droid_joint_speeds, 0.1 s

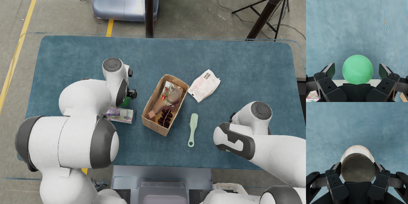R joints -7 -12 -4 -171 -2 159 47, 316 -304 80, 0 0 -100, -98 18 0, 63. L joints -3 17 -3 -137 2 155 -42, 499 198 53, 1 0 -100, -18 -98 0, 85. Camera 73 56 1139, 34 -1 -94, 0 -100 1

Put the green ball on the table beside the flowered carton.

[0.00, 0.00, 0.00, 0.00, 0.00, 0.00, 0.00, 0.73, 0.07, -0.60, -0.07, -0.23, -0.55, -0.08, 0.73, 0.00]
